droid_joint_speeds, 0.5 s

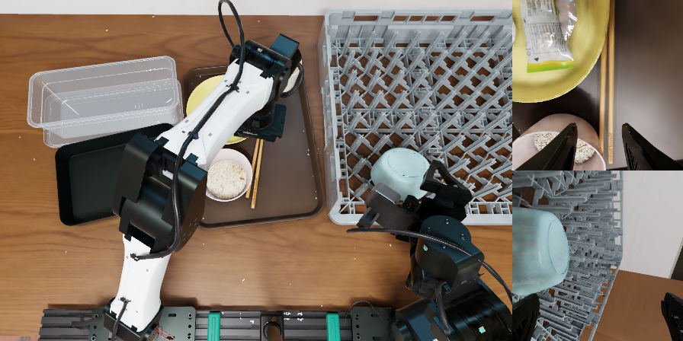R joints 24 26 22 -25 34 -71, 237 -251 196, 89 -23 -39, 37 -13 92, 91. L joints -31 128 111 -74 -1 -21, 378 35 87, 1 4 -100, -15 -99 -4, 34. Camera 62 33 786, 32 0 -95, 0 -100 0

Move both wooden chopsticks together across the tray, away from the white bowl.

[0.00, 0.00, 0.00, 0.00, 0.00, 0.00, 0.00, 0.00, 0.03, -0.03, 0.04, 0.01, 0.00, 0.63]
